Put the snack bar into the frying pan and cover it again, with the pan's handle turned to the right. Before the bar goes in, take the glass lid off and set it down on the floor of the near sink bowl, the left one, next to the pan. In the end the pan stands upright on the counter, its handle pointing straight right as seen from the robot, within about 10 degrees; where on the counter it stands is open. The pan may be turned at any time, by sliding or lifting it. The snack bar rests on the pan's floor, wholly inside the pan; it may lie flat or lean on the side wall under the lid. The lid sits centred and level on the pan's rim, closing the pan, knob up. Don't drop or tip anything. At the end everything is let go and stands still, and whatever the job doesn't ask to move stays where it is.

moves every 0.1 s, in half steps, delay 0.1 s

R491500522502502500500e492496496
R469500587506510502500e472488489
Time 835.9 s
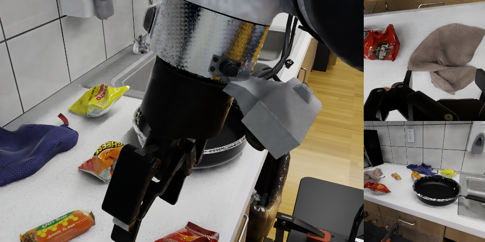C532 R495575316470595487459475412088e629484326

R448504684512522504500e439474482
R438508794520534505500e403462483
R450508744514526504500e412466491
R476518795518530501500e390460506
R517526840524534497500e381462524
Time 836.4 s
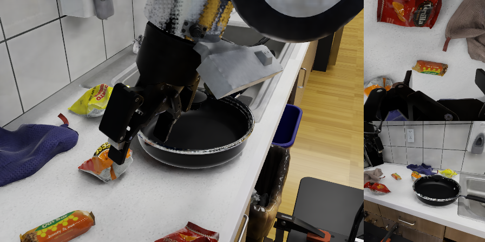C532 R490575351467594500446481418088e621481323

R521520771520526497500e407472523
R566530800522530493500e403474539
R600532795524528491500e410478551
R581524721520520491500e433484542
R597526699516518491500e441488544
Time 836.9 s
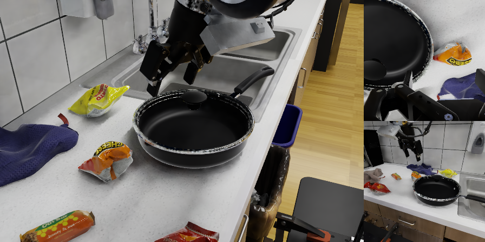C532 R504581411473594521428494431088e606476327

R573518642512512494500e457492537
R545510595510506496500e471496527
R520504553506502498500
R501498526
R495494516
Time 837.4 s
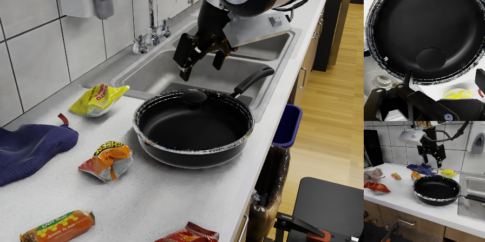C532 R513584427478594525423499436088e600475332

R496494514
R496496512
R498496512
R498496512
R498496512
R498496512
R498496512
R498496512
R498498510
R500500508
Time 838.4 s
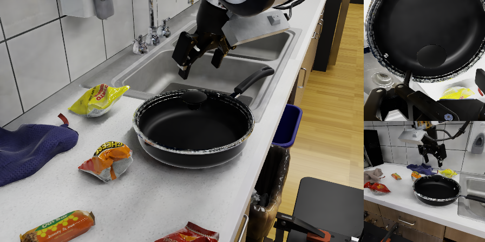C532 R513583428477594526424500435088e600475332

R500500506
R502500506
R502500504
R502500504
R502500504
R502500504
R502500504
R502500504
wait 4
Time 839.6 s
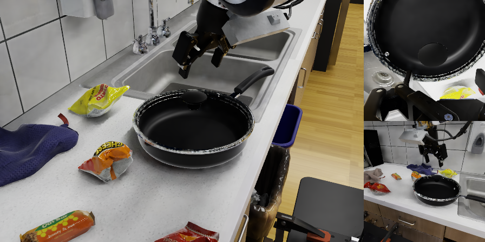C532 R513583429477594526424500435088e598475333

hold
R498526508
R499552516
R497572520
R497580520
R496568514
R494558508
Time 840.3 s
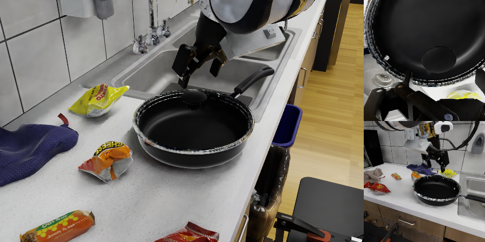C532 R512591432477594527424501435088e594475338

R492544506
R490534504
R490526502
R490522500
R490518500
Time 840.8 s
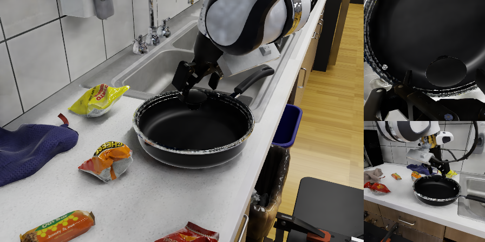C532 R512599434478594527424501435088e588475344

R488518500
R488518500
R488518500
R488514498
R490508496
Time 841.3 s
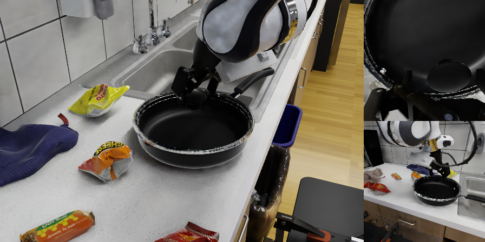C532 R512603435478594527424501435088e585476347

R490502494
R490500494
R490498494
R492498492
R492500492
R492500492
R492500492
R492500492
R492500492
R492500492
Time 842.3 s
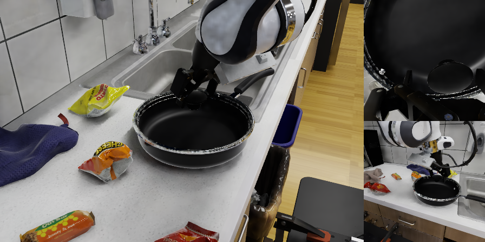C532 R511604436478594527424501435088e584476348

R494500494
R498500496
hold
hold
hold
R500500498500500500460
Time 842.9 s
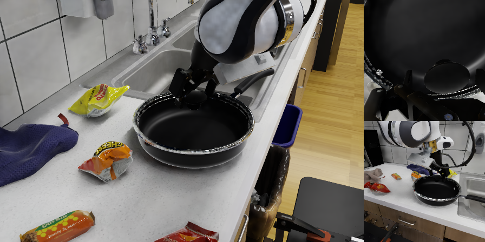C532 R511604435477594527424500435088e584476348

R498500498500500500460
R500500498500500500460
R500500498500500500460
R500500498500500500460
R502500500500500500460
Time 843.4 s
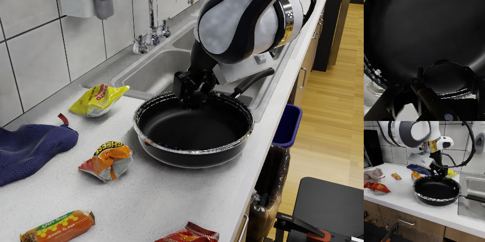C532 R510603435477594527424500435059e584476348

R502500500500500500460
R502500500500500500460
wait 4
R502464500500504500490
R502430500500506500490
R503394522500512500490
R504358546502516500490
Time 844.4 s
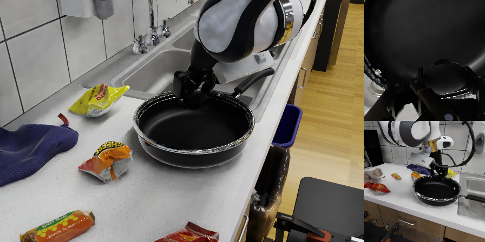C532 R510602435478594526424500435059e585476347

R505370576504516500490
R511400594504516500490
R513436604504514500490
R513462582502510498490
R505476586502508498490
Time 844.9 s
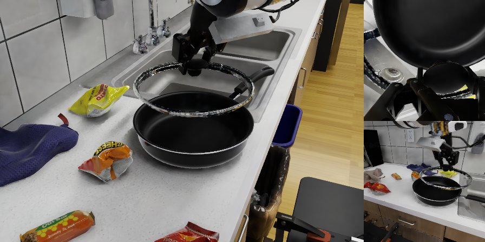C532 R512587448479593529419499442059e587476347

R499480592500508498490
R497478602500508498490
R497476588500506498490
R497474592500506498490
R495472594500508500490
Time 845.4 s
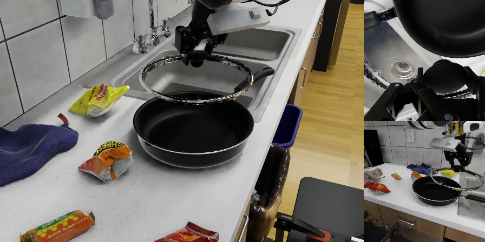C532 R513589461481594529416500445059e582478354

R495470604500508500490
R495470586500506500490
R497472590500506500490
R495474592500506500490
R495472602500508500490
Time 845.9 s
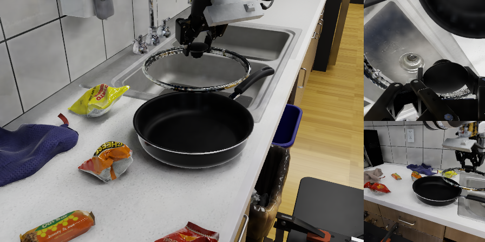C532 R513589476482594530414500449059e576481362

R497472586500506500490
R497472590500506500490
R495472594498508502490
R495470604498508502490
R495470586500506502490
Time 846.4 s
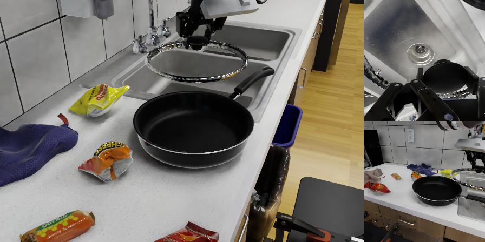C532 R514589492484594531412501453059e570487371

R497472592500506500490
R497472594500508500490
R495472604498508502490
R497470588498506502490
R497476592498508502490
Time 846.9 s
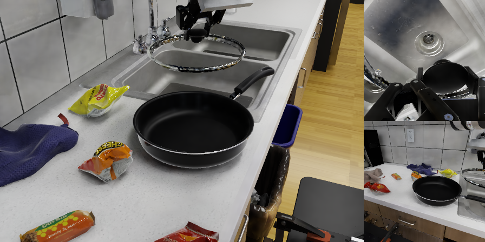C532 R514589507486594532410501456059e566494381

R497482596500508502490
R497486604500510502490
R497484586500508502490
R499500582498508502490
R497516580498510504490
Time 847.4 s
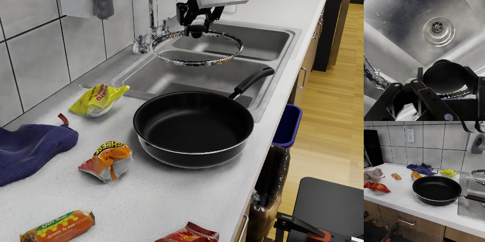C532 R515591519487594533409502459059e563503389

R499528584498510504490
R498518568500510504490
R498530556500508504490
R497540542498506504490
R495550538498506506490
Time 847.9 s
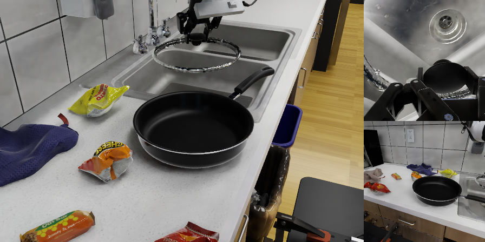C532 R515603529489594532408503461059e560516398

R497532532500506506490
R497538528502506506490
R497542526504506508490
R495550522502506508490
R495534520502506508490
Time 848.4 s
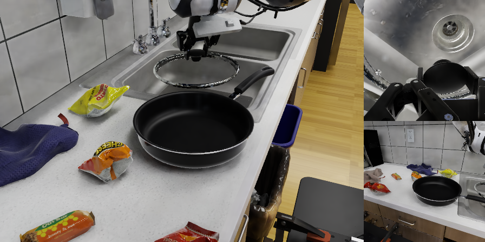C532 R515618531490594531408503461059e559524402

R497540520502506508490
R497542522504506508490
R497552522504506510490
R497536520502506510490
R495538522502504508490
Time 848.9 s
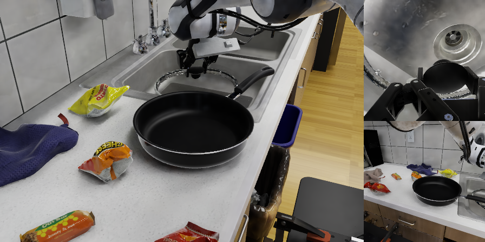C532 R515631531490595531408503462059e558531405

R495532522502504508490
R493526524504504508490
R493514524504504510490
R495508524504504510490
R495502524502504510490
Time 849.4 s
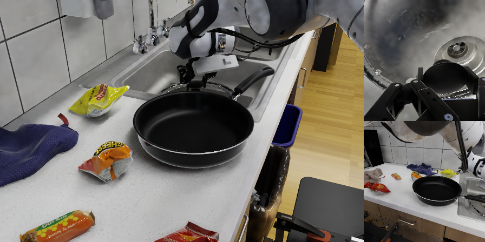C532 R515643530490595531408503461059e557538407

R497496524502504508490
R495490522502504508490
R497490520502504508490
R499496516502504508490
R501500516502504506490
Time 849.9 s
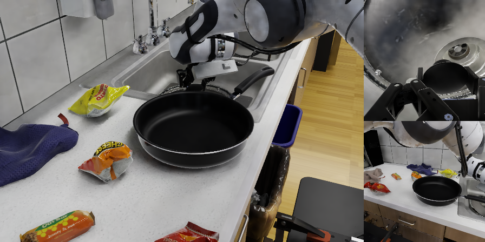C532 R514646532489594532408503462059e557541408

R500506514500504506490
R502510512500504506490
R502510512500504506490
R504508510
R504508510
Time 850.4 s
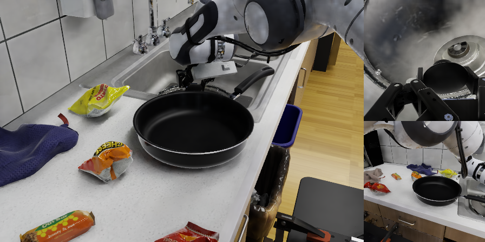C532 R514646532488594533407502462059e557542408

R504506508
R504506508
R506506508
R506506508
R506506508
R506506508
R506506508
R506504508
R504506504
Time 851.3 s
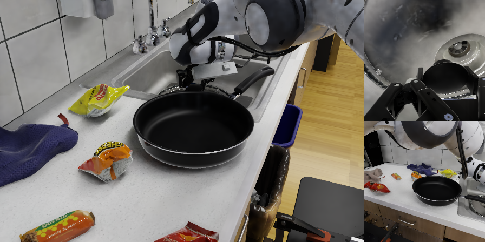C532 R514646533488594533407501462059e558543408

R502504500
R500504498
R500504496
R500506496
R500506496
R500504496
R500504496
R500504496
R500504496
R500504496498502500515
R500504496498502500515
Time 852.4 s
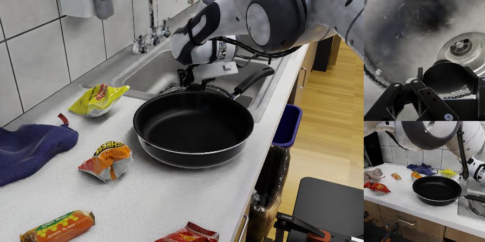C532 R515646534487593533407501463059e559544409

R500504496498502500515
R500502498498502500510
R498496500
R498490502
R498488502
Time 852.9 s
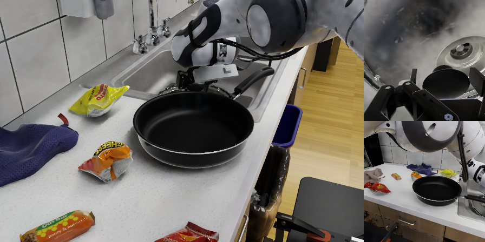C532 R515648533487594532407500463075e559545409

R498488500
R498490500
R500494498
R502496496
R502496496
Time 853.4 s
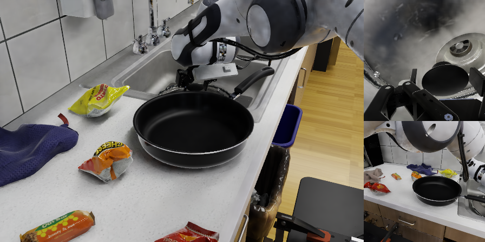C532 R514647534487593533407500463075e559544409

R505464484498502498513
R509430472498502498513
R510390450498496496510
R510358426496488496500
R501346398494476492500
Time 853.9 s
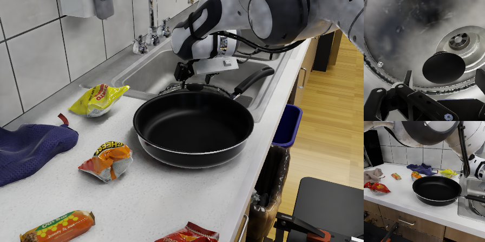C532 R514640534486593534407500462088e559539408

R503386402494478492500
R502392386492472490500
R500402372490466486500
R495394358489460484500
R502418380490470488500
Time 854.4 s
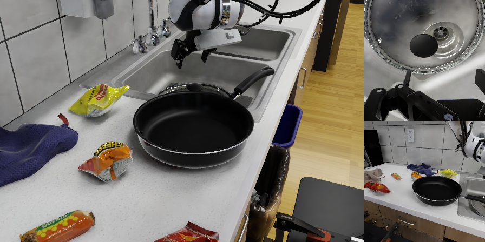C532 R510616522484593532416504447088e561516399

R502432380490472488500
R504450380490472488500
R500458378490470488500
R503466394492476490500
R500470392492476490500
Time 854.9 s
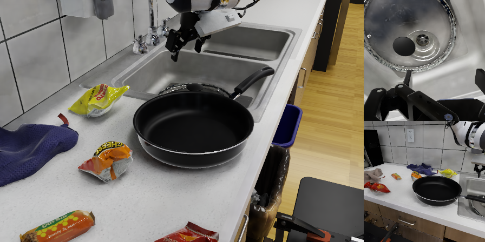C532 R506606508483595527426506433088e564503390

R498474386494474490500
R494478376494470490500
R498482392494476490500
R498484392494476490500
R498488390494476490500
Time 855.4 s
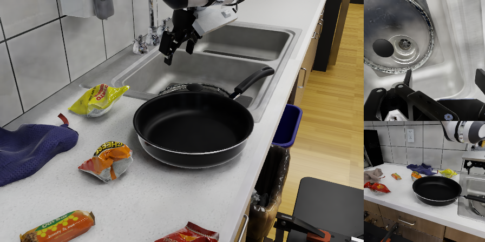C532 R501603495483596524436507424088e565497384

R494492380494474490500
R501492398496478492500
R499492396496478492500
R499490394496476492500
R494492386496474490500
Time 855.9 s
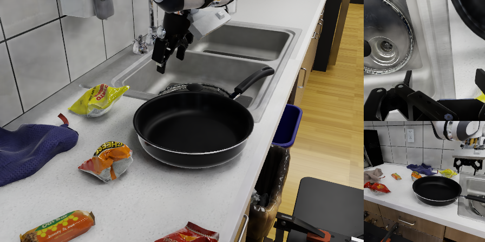C532 R495603479483597519448508415088e566492377

R501492402498478492500
R501492400498478492500
R501492398498478492500
R496492390498474492500
R501492406498480492500
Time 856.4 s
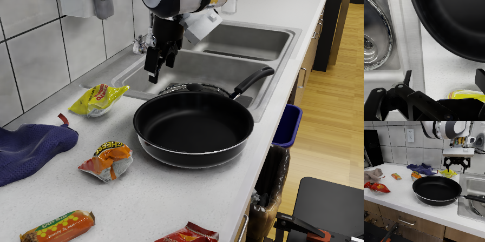C532 R490603464484597516461508408088e566488371

R501492404498478492500
R501492402498478492500
R499494394498474492500
R503492410498480492500
R503492406498478492500
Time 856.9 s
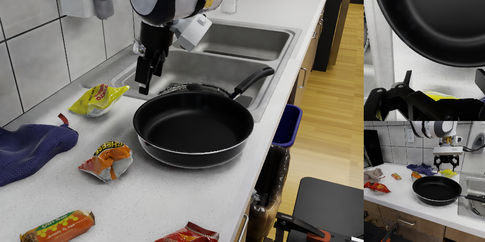C532 R485603451485598513472509404088e567485366

R503492404498478492500
R501494394496474490500
R507494410496480490500
R507492408496478490500
R505492406498478490500
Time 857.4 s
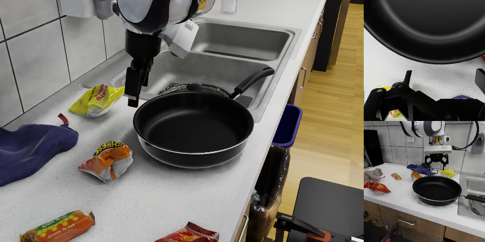C532 R478603435486598510487508401088e567483361

R503492398498474490500
R507492414498480490500
R507492412498478490500
R507494410498478490500
R503494402498474490500
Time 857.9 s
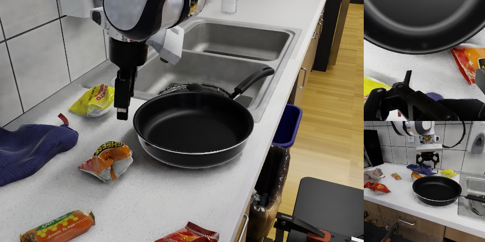C532 R473602421487599508501508400088e567482357

R509494418498480490500
R507494416498478490500
R507494414498478490500
R503494406498474490500
R509494420498480490500
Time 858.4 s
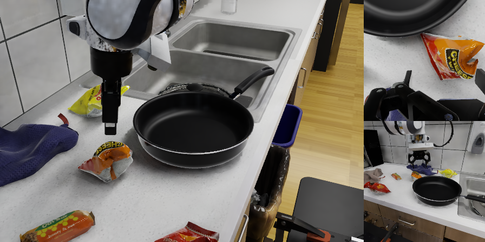C532 R468602408489599505513507401088e567481354

R507494420500478490500
R507494418500478490500
R503494410500474490500
R507494424500480490500
R505492424500478490500
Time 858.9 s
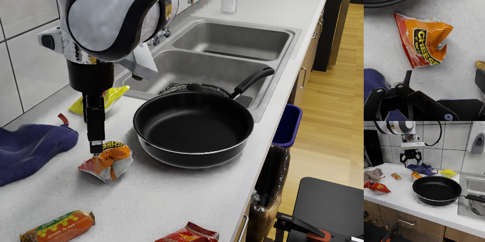C532 R463603393492600503527505404088e565481351

R503492422500478490500
R499492414498476490500
R502492430500480490500
R500492434500480490500
R500494440500480490500
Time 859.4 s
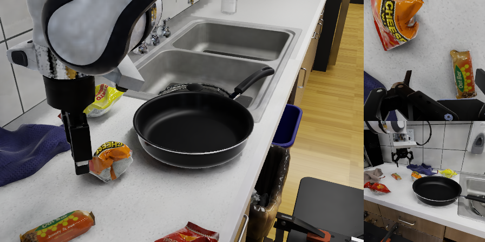C532 R459602378494600502540504408088e564481349

R498496444498482490500
R498498450498484490500
R501500458498486492500
R505504474500490492500
R507504480500492492500
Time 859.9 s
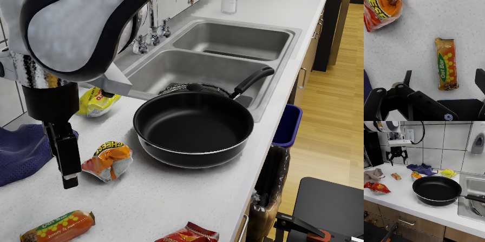C532 R456601368496600501548503412088e563481347

R507504482500492492500
R507502480500492492500
R505502480500492492500
R507502480498492492500
R507502480498492492500
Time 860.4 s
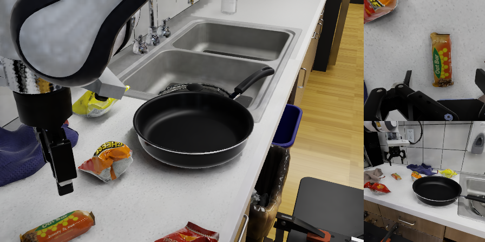C532 R455601365497600501551502414088e562482347

R507504484500494492500
R510504488500496494500
R512504492500496494500
R514502496500498494500
R514502498500498494500
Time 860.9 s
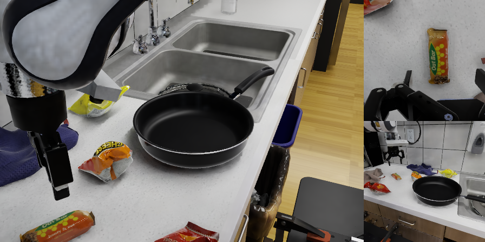C532 R454601362497600500554502416088e561482347

R514502498500498494500
R514502498500498494500
R514502498500498494500
R514502498500498494500
R512502500
R510500502
R506500504
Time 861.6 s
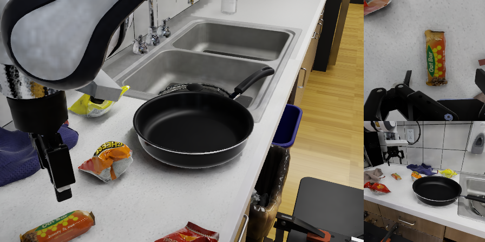C532 R455602362499600500554500416088e561482347

R504500504
R502498504
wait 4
R492522496500498500480
R482546489500496500480
R478564487500494500483
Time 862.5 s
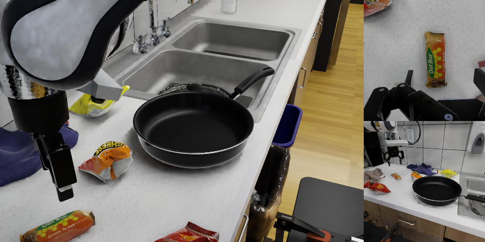C532 R456602362501600500555500416080e560482347

R472576487500496502492
R472578493
R476574497
R480552499500504506500
R482544501500506506500
